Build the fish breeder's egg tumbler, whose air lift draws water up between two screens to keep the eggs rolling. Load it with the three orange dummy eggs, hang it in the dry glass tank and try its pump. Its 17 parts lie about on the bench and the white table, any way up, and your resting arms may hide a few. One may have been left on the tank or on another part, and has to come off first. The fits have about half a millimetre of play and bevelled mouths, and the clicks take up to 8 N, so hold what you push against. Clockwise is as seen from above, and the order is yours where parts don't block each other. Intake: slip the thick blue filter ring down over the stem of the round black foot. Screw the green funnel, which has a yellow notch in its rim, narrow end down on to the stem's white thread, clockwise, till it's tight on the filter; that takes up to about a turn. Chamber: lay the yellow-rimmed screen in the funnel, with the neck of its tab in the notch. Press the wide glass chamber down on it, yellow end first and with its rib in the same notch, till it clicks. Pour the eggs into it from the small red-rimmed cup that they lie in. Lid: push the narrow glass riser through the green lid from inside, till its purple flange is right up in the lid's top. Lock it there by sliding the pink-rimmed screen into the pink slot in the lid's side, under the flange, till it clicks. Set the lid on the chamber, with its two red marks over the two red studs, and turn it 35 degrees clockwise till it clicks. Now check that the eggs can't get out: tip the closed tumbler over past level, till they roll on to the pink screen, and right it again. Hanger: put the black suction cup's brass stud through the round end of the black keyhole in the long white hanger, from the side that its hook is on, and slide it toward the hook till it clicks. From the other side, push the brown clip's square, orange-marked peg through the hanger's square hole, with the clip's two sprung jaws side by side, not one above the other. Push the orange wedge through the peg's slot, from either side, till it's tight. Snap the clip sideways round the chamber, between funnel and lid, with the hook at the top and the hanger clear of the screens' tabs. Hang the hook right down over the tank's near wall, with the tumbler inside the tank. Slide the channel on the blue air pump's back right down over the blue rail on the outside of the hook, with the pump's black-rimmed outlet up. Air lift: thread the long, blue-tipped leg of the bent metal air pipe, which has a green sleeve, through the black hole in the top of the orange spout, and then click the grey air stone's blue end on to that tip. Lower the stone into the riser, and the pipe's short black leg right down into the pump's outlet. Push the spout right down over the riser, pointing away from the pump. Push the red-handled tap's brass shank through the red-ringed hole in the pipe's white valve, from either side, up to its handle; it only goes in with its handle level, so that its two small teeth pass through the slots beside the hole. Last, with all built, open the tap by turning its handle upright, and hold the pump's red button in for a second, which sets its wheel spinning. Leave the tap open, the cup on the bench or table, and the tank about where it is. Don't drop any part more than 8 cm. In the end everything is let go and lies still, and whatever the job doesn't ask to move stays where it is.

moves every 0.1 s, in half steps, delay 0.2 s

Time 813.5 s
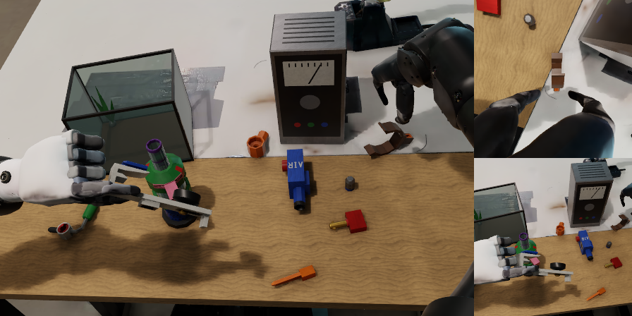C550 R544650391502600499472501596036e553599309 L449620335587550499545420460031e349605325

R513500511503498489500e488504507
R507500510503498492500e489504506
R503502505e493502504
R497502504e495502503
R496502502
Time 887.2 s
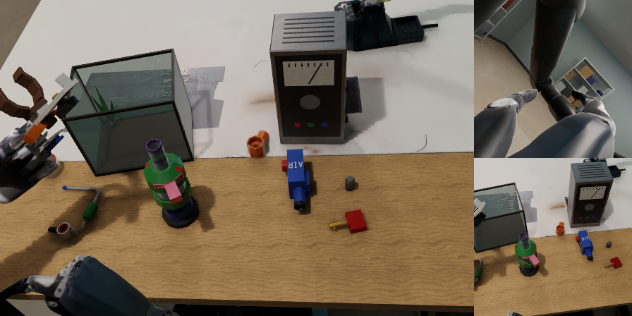C550 R429616298406478473495430572044e519663262 L413615362574434508518531593031e341637287

R545486546473512526500
R548490547472512524500
R549494551472512524500e500504482
R550498553474514523500 L507500496504502503490
R550504553474514523500 L514500493505504504490
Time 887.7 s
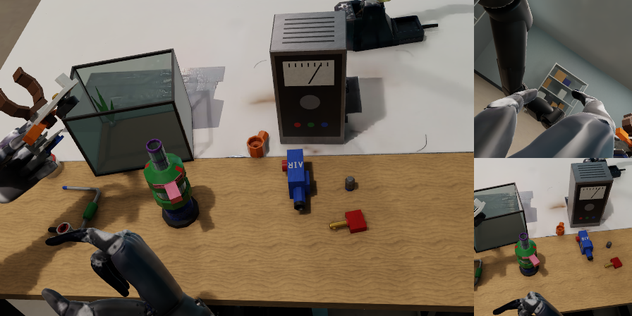C550 R441613310412453491517451585044e519665256 L413615362574434508518531593031e341637287

R531504533482508514500 L514500493504504503490
R530508532482508514500 L527500486508508507490
R543508543478510518500 L544498477514514513490
R533508532482508514500 L537494480511512508490
R529512530483508511500 L539492480513512507490
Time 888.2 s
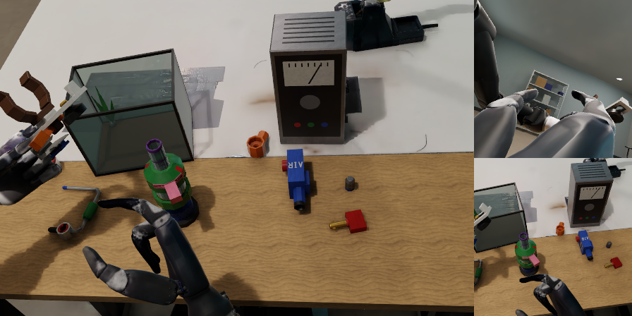C550 R451614320421439509532472590044e518665253 L417616359579439501520527594031e341637288

R532516535482508514500 L542496478515512510490
R532516535484510513500 L544494477514512509490
R521512523489506508500e484504486 L532494483510510506490
R516508517490504507500 L528494485507508505490
R516510517490504507500 L527496486507508505490
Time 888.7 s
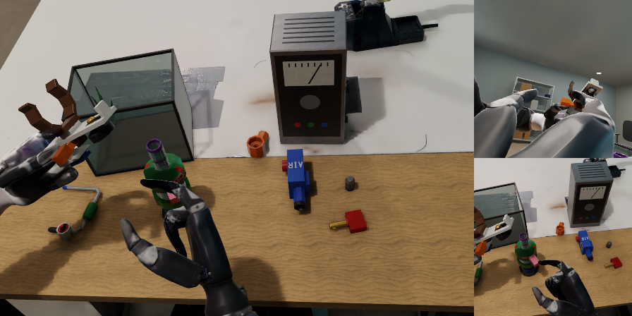C550 R459616328429433522541486590044e516666250 L425616355583445489525520595031e343637292

R513510516491504505500 L527494486509508504490
R509508513493502504500 L522496491507506505490
R508506511493502504500 L521494489506506503490
R508506511493502504500 L519496490506506503490
R510506511493502504500 L518496491505506502490
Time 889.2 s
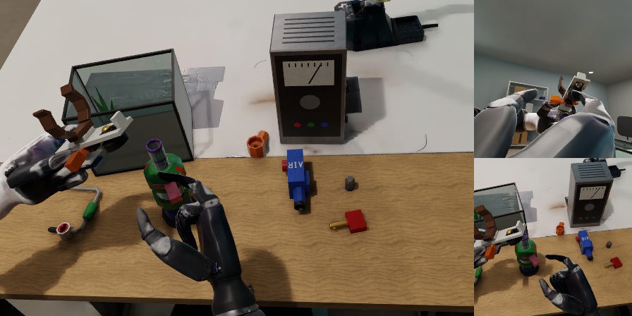C550 R462618331433431528543493590044e514666249 L430616353585450483529516594031e344637294

R510506511493502504500e484502490 L518496491504506503490
R506506508e482502491 L514496493504504503490
R499504503 L509496495
R496502500 L505496497
L505498497
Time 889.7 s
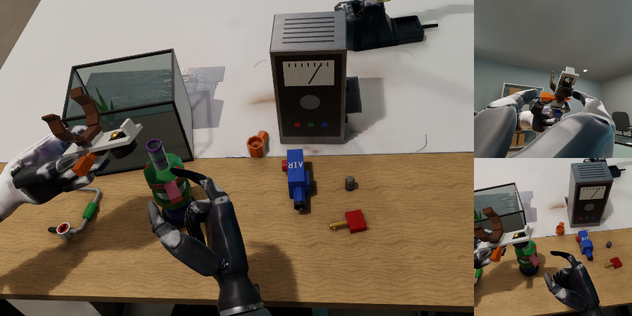C550 R464619333435431532546498589044e512666248 L432616351586453479531515594031e344637296

L505498497
L505498497
L504498498
hold
hold
hold
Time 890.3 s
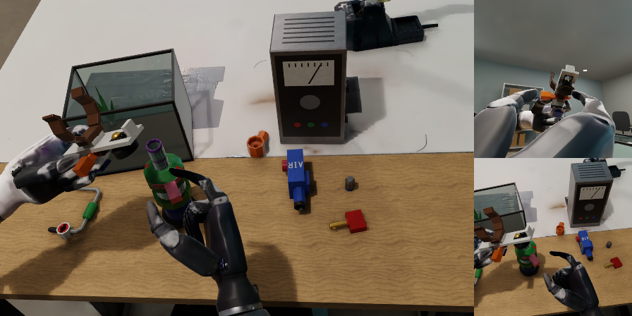C550 R464619333435431532545499589044e512666247 L433616351585453478532514594031e345637297

R505502506497502504500 L523500488507506505490
R510504511494502505500 L541500479513512511490
R513504511494504505500 L542496478513514511490
R508502507 L534494482512510510490
R506500503 L527494486510508506490
R504500503 L523496488507506505490
R504502503 L519498492506504503490
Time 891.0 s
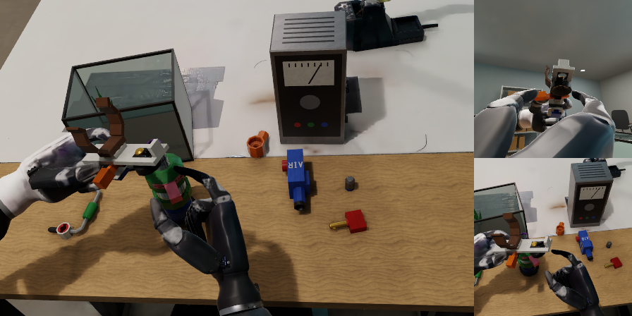C550 R465620334437430534546502589044e511666247 L440616347587463467538509592031e347636301

L516498492506504503490
L511500494504504503490e500488513
L511498494504504503490e499486514
L512498496505502504490
Re488500495 L510498497505502504490
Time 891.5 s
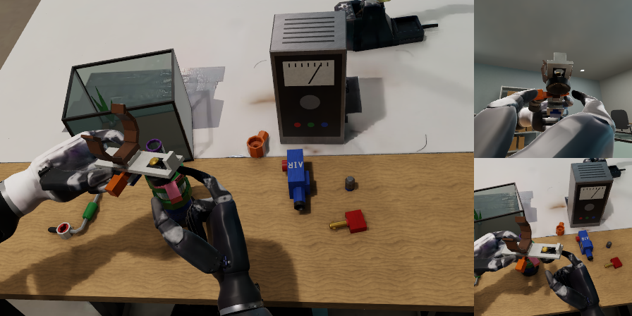C550 R465620334437430535546503589045e511666247 L445616344586467462542506590031e349636304

Re488500495 L505498497
hold
hold
hold
hold
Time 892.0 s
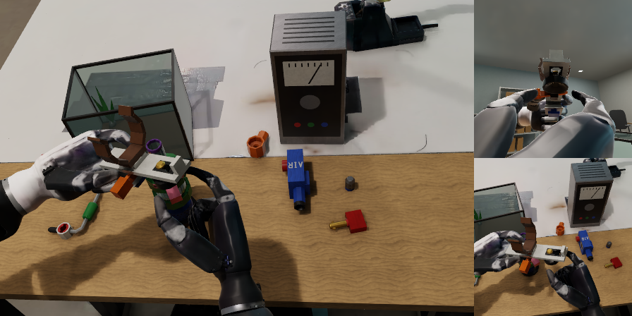C550 R466620334438430536547503588045e510666247 L446616343586470460544504590031e349635306

hold
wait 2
R496496502
R493492504
R488482507
R482476509504498503500
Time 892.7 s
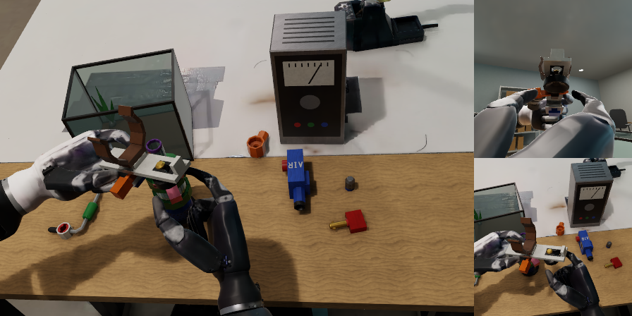C550 R465620335438431536547503588045e509666247 L446616343586470460544505590031e349635306

R479468511505498504500
R480468513
R482474509
R488480507
R492488502e507498517
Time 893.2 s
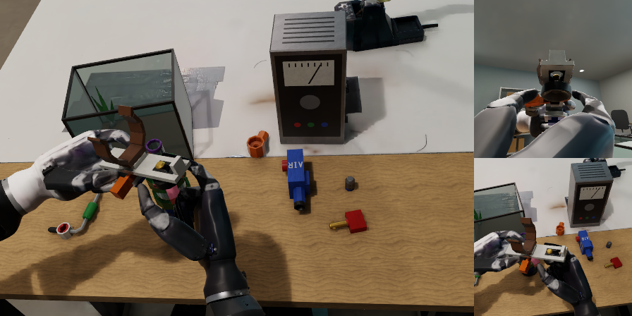C550 R461616337438430535546504589045e506666251 L446616343586470460544505590031e349635306

R498492501e511498512
R499494498503498501460
R502494499501498502460
R499496498501498502474
R499494498503498501474
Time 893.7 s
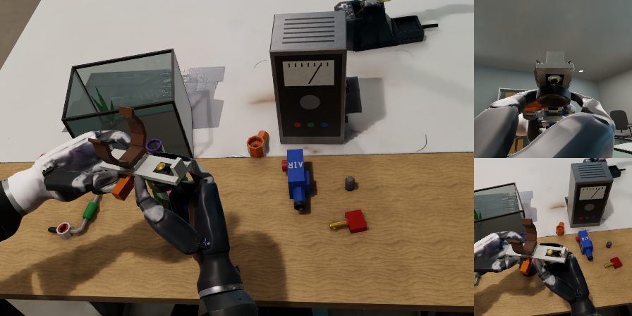C550 R460615338438430536547504588031e505666253 L446616343586470459544505590031e349635306

R499496498501498502474
R499496498
R499496498
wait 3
L500500500500500500517
L500500500500500500517
L500500500500500500513
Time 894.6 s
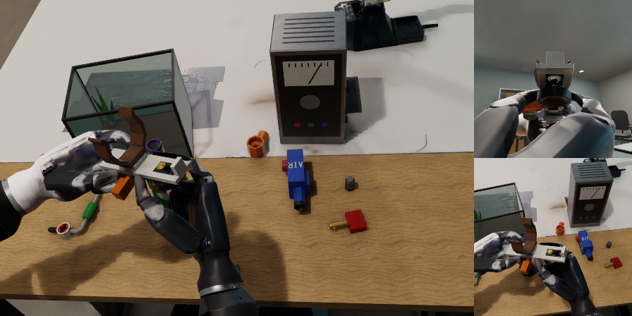C550 R460615338438430535546504589031e506666253 L446616343586470459544505590031e349634306

hold
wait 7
L493496504
L488490507
L475482513
L468474517
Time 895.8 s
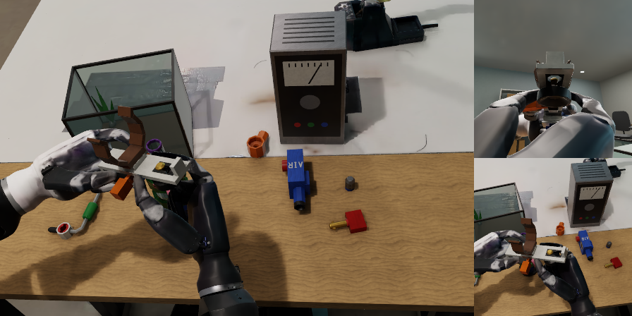C550 R460614338438429535546504589031e506666253 L445615344587470460543505590038e348633306

L472476515
L479482511
L489490506
L496496502
hold
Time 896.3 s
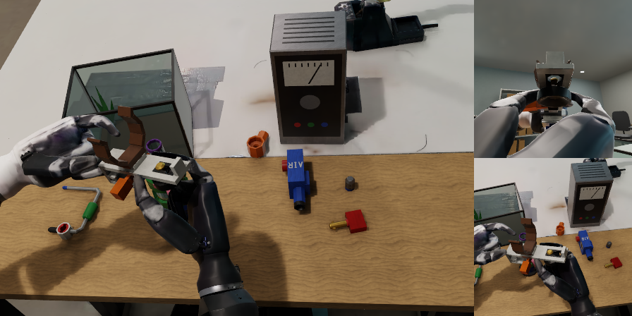C550 R460614338438429535546504589031e506666253 L440611347587471460543505590038e345629306

hold
R511502503
R522502504
R548502509 L501498502503502501500
R568502514 L501500506505504504500
R549504511 L501500506
R550502510 L501504511507504510500
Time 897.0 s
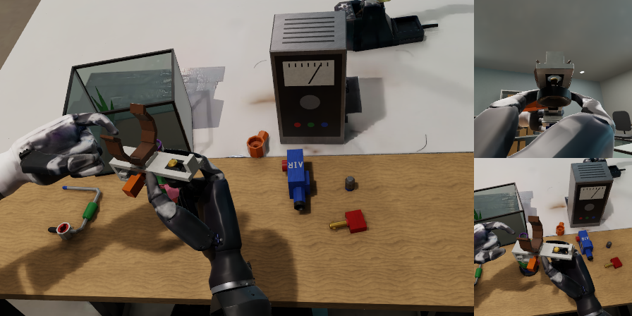C550 R467615340439429535545505589032e511666254 L440610347586471458544504589038e345628307

R560502511 L504508516512508514500
R561502513 L503506519511506512500
R561502513 L504508520512508514500e504470529
R568502514 L505514522514512518500e506468533
R561502513 L503510523514508513500
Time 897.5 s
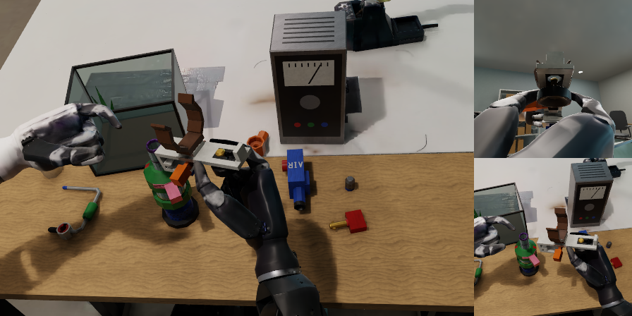C550 R480615343439429535545505589032e521664254 L441612350585482451550501587038e346625311

R561504513 L505508522514508513500
R568502514 L507518521516512517500
R561502513 L505512522512508514500
R563502512 L508512523514508513500
R568502514 L509520522516512517500
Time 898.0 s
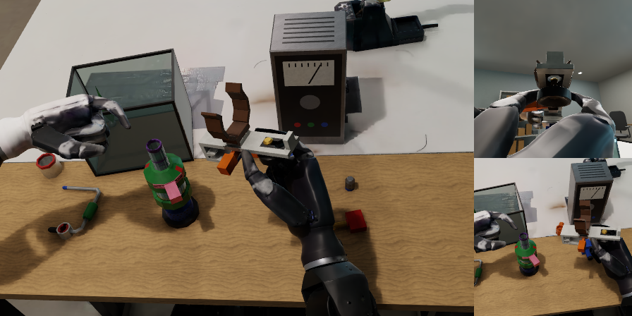C550 R495616346438429535545504589032e531662255 L441615355582499443557499582038e348619318

R563502512 L508516520511510512500
R564502514 L509518522514510513500
R569500516e525488500 L509528525519514519500
R551498511e510496502 L509518518511508512500
R533498507 L510516519511508512500
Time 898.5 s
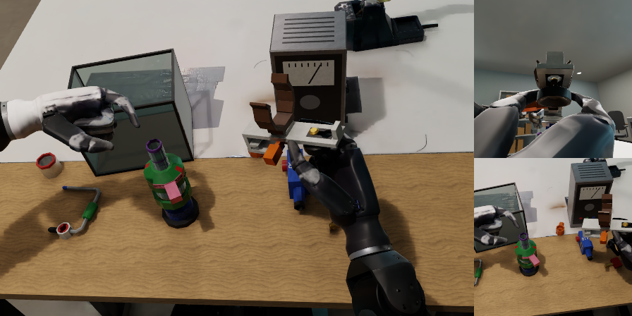C550 R509617349438429534545504589032e539659255 L441622361575519436565497576038e353616324

R522500504 L508532523516512518500
R518502504 L510538528517514520500
R512500501 L514532527516514517500
R504498500 L512524519511510512500
R504496498 L510520515510508511500
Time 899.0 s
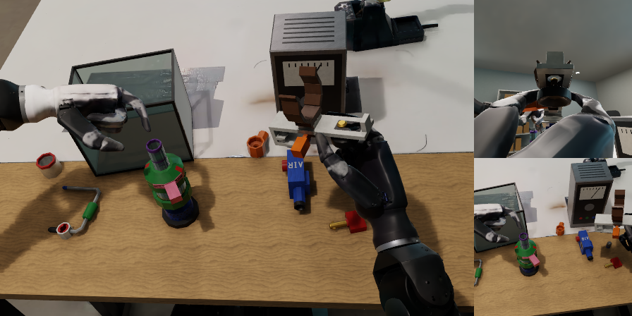C550 R514617350438430535545504589032e541658255 L442629366564537433573498569038e359614329

R504496498e490506498 L507522512509506509500
R504498498e488506499 L507520510506506508500
L505518506505506506500
L505514506505504506500
L505510504
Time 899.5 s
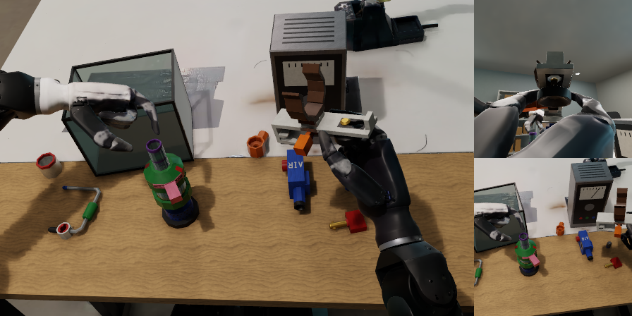C550 R515616350439429534545504589032e540658255 L443633369558545432576499564038e364613333

L505512504503504505500
L505516504505504504500
L506514503505504504500e515512503
L505508502
L504504500
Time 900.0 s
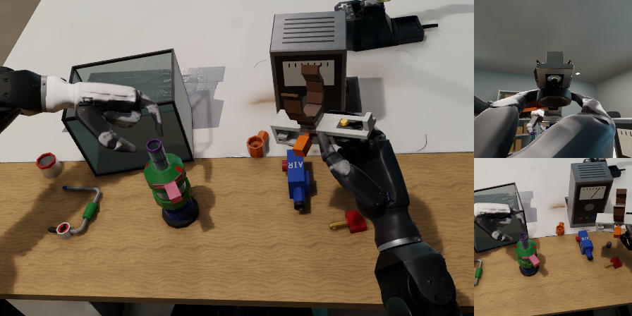C550 R515617350439429534545504589032e540658255 L444636371554550432578500562039e366613334

L502506499
L500506500
L500506500
L502506499
L501504497
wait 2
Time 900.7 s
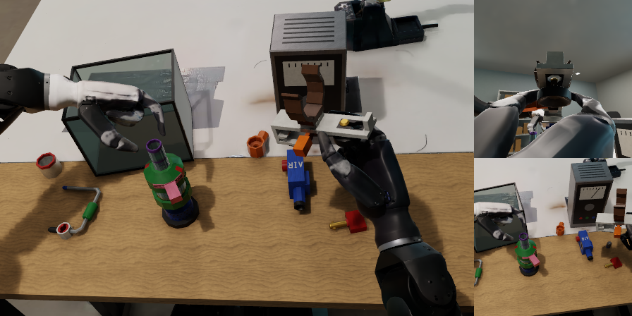C550 R515617350438429534545504589032e540658255 L444635371554551432579499562039e367614334

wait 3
L502504499
L503508496
L508514489
L511518487
L510516488
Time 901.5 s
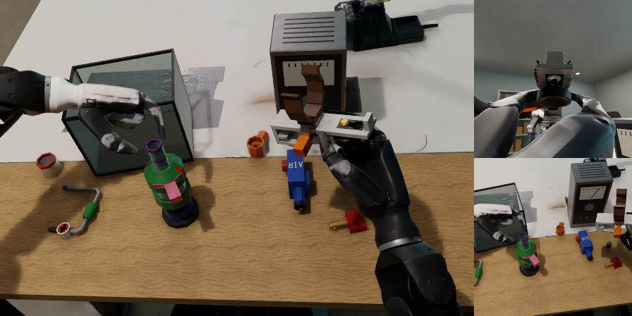C550 R515617350438429534545504589032e540658255 L445637370553551433578500562039e367614334

L508514489
L509514491
L509514491
L509514491
L507512492e509520495
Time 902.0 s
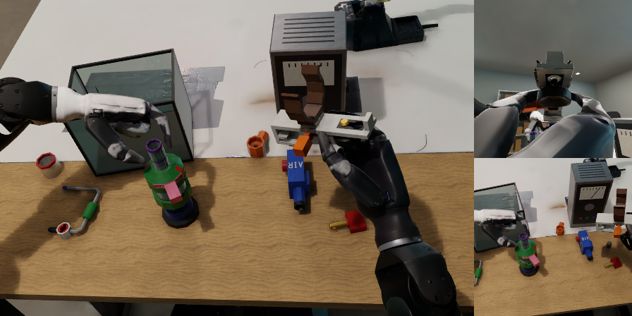C550 R515617350438429534545504589032e540658255 L447640368554551432579499562039e367617333

L507510492e509520495
L505506493
L503504496
L502500499498502501460
L502500499498502501460
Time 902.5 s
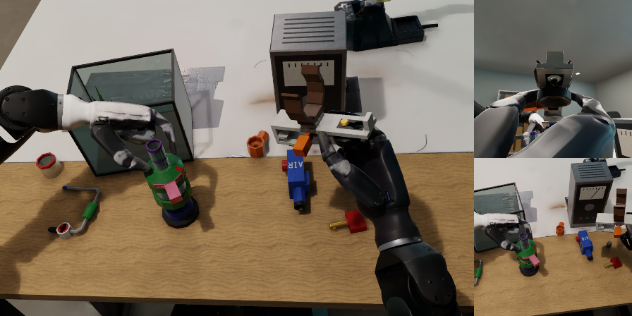C550 R515617350438429534545504589032e540658255 L448642367554551433578499562039e368620332

L502498499500500500481
L502498499500500500481
L500498500500500500481
hold
hold
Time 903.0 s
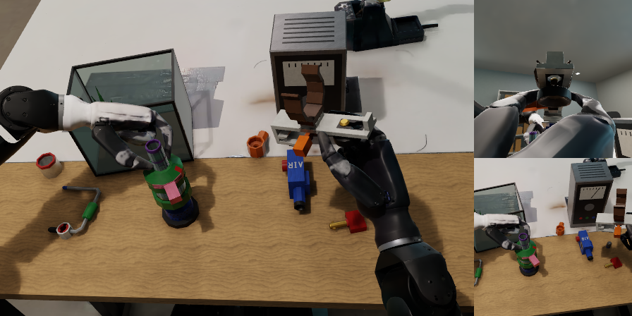C550 R515617350438429534545504589032e540658255 L448642366553550432579500562023e368620332

hold
hold
hold
hold
hold
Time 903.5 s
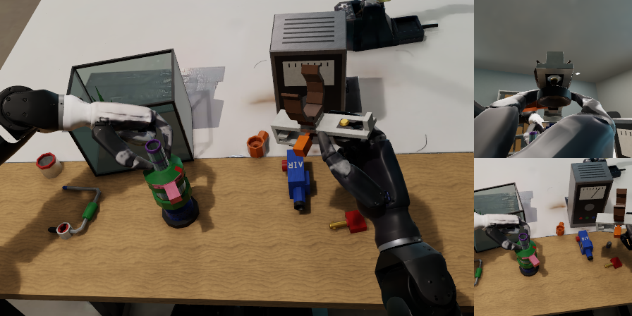C550 R515617350438429534545504589032e540659255 L448642366553550432579500562023e368620332

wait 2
R497502495499498503490
R494504489497496508490
R487510480496490518490
R481516472493486526490
R476522467492484531490
R473526467492482536490
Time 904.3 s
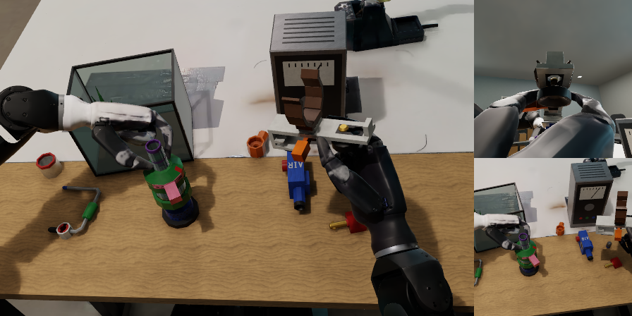C550 R513618347444424532540510591032e537660252 L448642366553550432579500562023e368620332

R473526471492482536490
R474526475492482536490
R475526479492482536490e451514476
R475526482489482535490
R476526484490482537490
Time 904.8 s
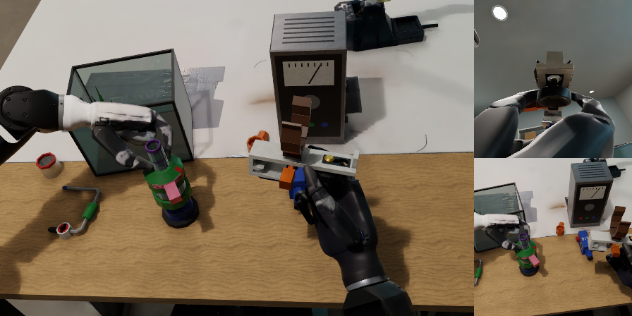C550 R507623341462412530521523595032e530663246 L448642366553550432579500562023e368620332

R476524484492482536490
R473524487491482534490
R476524488492482536490
R475524491492482536490
R474524493491482534490
